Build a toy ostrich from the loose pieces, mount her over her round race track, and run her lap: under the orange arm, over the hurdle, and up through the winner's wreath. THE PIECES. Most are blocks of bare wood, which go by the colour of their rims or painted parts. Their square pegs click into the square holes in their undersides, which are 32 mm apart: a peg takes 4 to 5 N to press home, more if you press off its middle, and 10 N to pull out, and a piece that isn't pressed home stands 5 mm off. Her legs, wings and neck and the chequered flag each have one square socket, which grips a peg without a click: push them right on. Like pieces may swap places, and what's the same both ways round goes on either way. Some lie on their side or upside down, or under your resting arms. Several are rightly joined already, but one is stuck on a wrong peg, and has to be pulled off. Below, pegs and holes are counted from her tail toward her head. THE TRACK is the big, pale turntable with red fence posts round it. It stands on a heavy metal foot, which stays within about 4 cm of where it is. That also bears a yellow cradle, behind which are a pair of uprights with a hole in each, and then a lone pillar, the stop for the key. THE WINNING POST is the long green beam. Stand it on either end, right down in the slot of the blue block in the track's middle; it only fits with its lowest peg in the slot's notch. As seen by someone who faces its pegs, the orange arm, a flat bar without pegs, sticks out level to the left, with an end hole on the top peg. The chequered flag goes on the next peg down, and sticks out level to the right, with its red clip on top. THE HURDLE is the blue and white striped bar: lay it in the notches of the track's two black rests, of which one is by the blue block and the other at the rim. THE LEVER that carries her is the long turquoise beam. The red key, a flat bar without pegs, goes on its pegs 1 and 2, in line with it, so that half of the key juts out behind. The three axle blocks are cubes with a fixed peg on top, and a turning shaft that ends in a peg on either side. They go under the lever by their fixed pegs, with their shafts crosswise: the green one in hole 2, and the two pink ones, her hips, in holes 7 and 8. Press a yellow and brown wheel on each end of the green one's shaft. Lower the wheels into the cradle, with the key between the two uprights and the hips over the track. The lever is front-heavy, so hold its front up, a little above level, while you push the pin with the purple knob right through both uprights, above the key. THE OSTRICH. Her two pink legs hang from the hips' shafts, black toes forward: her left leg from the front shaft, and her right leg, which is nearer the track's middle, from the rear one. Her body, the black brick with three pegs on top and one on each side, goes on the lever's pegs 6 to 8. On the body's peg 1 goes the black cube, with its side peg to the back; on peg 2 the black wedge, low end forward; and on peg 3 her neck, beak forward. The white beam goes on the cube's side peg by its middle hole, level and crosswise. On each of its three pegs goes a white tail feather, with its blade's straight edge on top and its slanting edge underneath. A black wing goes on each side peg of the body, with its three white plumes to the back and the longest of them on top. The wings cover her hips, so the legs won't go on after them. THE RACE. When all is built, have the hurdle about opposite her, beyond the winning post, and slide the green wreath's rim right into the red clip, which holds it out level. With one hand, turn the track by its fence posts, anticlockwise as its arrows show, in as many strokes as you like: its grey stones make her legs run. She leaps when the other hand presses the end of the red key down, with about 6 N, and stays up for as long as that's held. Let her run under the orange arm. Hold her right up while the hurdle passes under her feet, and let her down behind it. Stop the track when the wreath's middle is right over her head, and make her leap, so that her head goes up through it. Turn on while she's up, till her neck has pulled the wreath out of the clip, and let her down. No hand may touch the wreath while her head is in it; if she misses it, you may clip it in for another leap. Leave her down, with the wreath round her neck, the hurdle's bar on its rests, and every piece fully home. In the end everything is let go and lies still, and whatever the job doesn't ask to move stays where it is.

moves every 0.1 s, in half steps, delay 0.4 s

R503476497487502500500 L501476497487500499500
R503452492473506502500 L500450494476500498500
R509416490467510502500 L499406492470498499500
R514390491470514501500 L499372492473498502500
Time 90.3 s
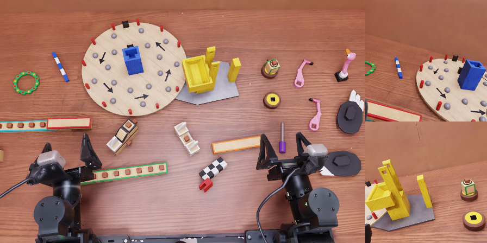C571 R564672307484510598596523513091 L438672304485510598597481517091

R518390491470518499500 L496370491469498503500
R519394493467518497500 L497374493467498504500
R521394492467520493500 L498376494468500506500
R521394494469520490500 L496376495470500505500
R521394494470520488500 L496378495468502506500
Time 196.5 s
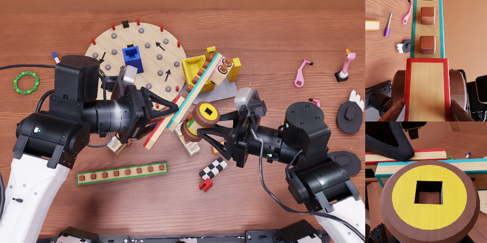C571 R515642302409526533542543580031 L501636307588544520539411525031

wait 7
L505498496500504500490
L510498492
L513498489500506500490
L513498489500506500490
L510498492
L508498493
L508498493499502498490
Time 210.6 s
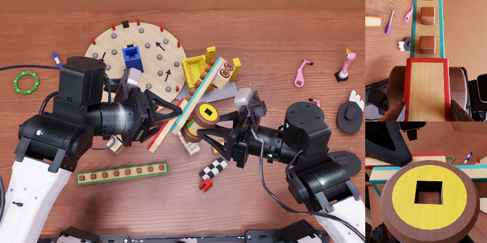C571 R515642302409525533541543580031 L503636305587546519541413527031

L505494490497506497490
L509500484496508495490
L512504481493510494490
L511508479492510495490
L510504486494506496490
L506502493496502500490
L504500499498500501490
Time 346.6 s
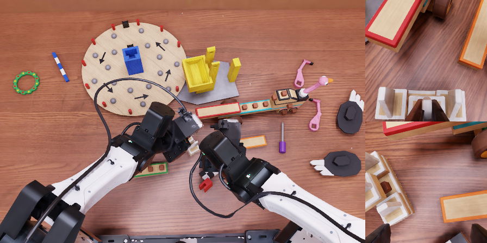C571 R527699306484583553599517503061 L510702315555576534553499415005

hold
hold
hold
hold
L503496501
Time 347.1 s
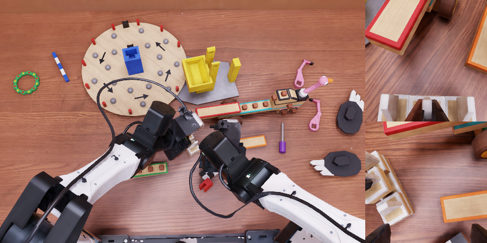C571 R527699306484583553599517503061 L510704317556575535553500415005

L505496502501502497496
L505496502
L503496503
hold
L503498501
L503498501
L503496501
L503496501
L503496501
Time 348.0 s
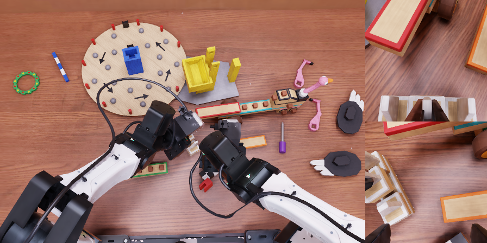C571 R527699306484583553599517503061 L511704317557575534552500415005

L503496501
L503496501
L503496501
L503496501
L503496501
L503500501
L503504501
L503508501498500501496
L500514500
L500514500
L500512500496500501496
L499514496
L498516494495500504496
L496516495
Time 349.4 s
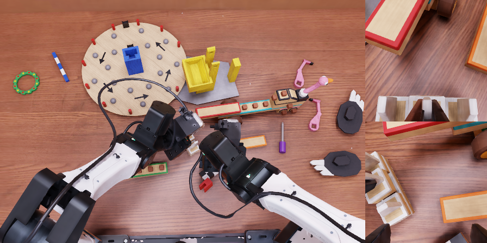C571 R527699306484583553599517503061 L511705317556575534552500414005

L495520493495500504496
L495524491493500505496
L495520493495500504496
L496514495
L496516495
L496516495
L496516495
L496516495
L496514495
L497514497
L496514495
L496514495
L493514494
L496514495
L495514493
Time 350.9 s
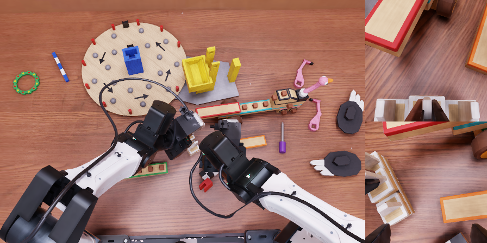C571 R527699306484583553599517503061 L511705317557575533551499414006

L493514494
L493514494
L494510496497498503496
L494504496499498503496
L494504496
L492504495
L492506495
L491508493498498505496
L489512493496498506496
L488516492496498506496
L488518492496498506496
L488522492494498507496
L488522490492498507496
L488522490494498507496
L488520492494498507496
L488522492494498507496
L488520492494498507496
L488520492494498507496
L488520492494496507496
L488520492494496507496
L488520492494496507496
L488520492494496507496
L488520492494496507496
L489520493494498507496
L490520491494498507496
L490518491496498506496
L490518491495498504496
L490518491495498504496
L491510493497498503496
L493502494499498503496
L494500496
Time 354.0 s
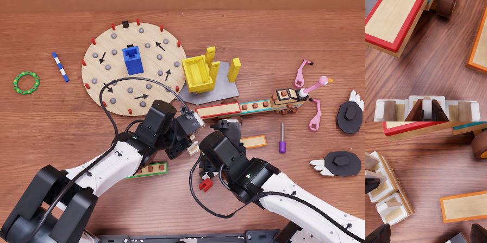C571 R527699306484583553599517503061 L511705317557576533551499414005

L494496496501498502496
L495492498
L495490498503498501496
L496488500
L496488500
L496494500
L496500500
L495504498501498502496
L493512494
L493516494497498503496
L492516495
L492516495
L493516494
L493516494
L493516494
L493516494
L493516494
L493516494
L493516494
L493516494
L493516494
L493516494
L493516494
L493506494499498503496
L494498496500498500496
L494496496
L496492495
L496494495
L494498496
L493504494501498502496
L493510492497498503496
L492516490
L493520492495498504496
L490526491493498505496
L490526491493498505496
L492524490495498504496
L492524490495498504496
L492526490493498505496
L491526488493498505496
L492526490493498505496
L492526490493498505496
L492526490493498505496
L492526490493498505496
L492526490493498505496
L492526490493498505496
L492526490493498505496
L492526490493498505496
L497502497501498502496
L502478506506498498496
L500478504
L500478504506498498496
L500478504506498498496
L500478506506498498496
L500478506506498498496
L504474509507500495496
L509470512509500495496
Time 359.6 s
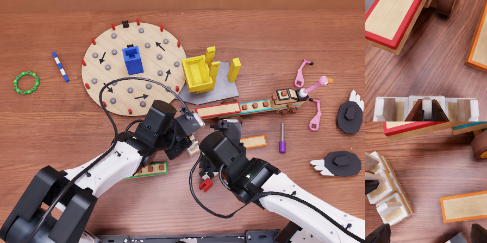C571 R527699306484583553599517503061 L511706317556576532551499414005

L509470512511500494496
L509468514511500494496
L509468514511500494496
L509468514510500492496
L509468514510500492496
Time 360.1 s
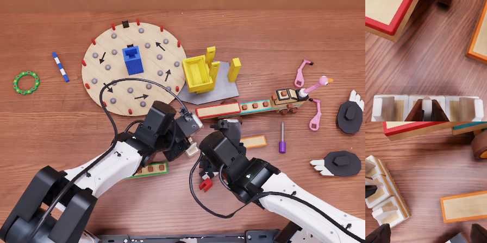C571 R527699306484583553599517503061 L509707316554579531552498415005

L509468514510500492496
L509468514511500494496
L509468514511500494496
L499494503508500499496
L490520491504500505496
L481536484499498509496
L474550478494498513496
L465560468489496517496
L457570461484496521496
L458570462486496520496
L459566466486496520496
L473542480494496513496
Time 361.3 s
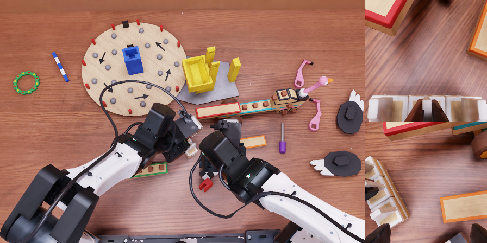C571 R527699306484583553599517503061 L509708315554578531552499415005

L489518493500498506496
L492510497501498504496
L499498503504500500496
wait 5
L496502500504500500524
L495506498504500500523
L496502500504500500515
L501492504506500498500
L501492504506500498500
L501492504506500498500
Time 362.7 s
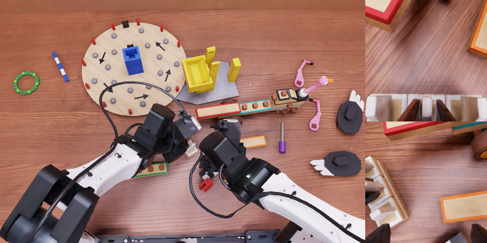C571 R527699306484583553599517503061 L508710314552579531552499415027

L501492504
L501492504
L501492504
L501492504
L501492502
L501492502
L501492502
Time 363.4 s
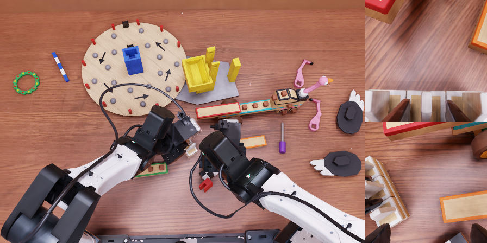C571 R527699306484583553599517503061 L508710315553579532552500415027

L501492502
L501492502
R505500507493512505495 L490464497506500498500
R507500512484522508495 L478438491509500496500
R501498515486520509500 L483436496509502495500
R500498517482526515500 L488420502509494496500
R505502513477532517500 L484418497505486502500
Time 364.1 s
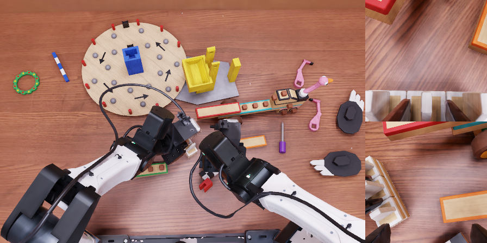C571 R527700306485584553599516503059 L508710314552579532553500415027

R509504512472540521500 L477432485505474509500
R505504513471542524500 L477450479507466512500
R499502509479530519500 L486468486505472507500
R497502508481528518500 L473484474505472507500
R498502507480526516500 L459492458503474507500
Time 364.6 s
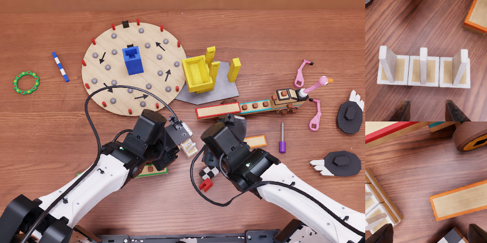C571 R531700307490589544597519483057 L500702308545582534557503418027

R504504509478530517500 L454490440505474509500
R498502507485522512500 L471484468506480504500
R498502507485522512500 L471486468507482502500
R499502509483526513500 L462492457508484503500
R504504511480530514500 L455492438508484505500
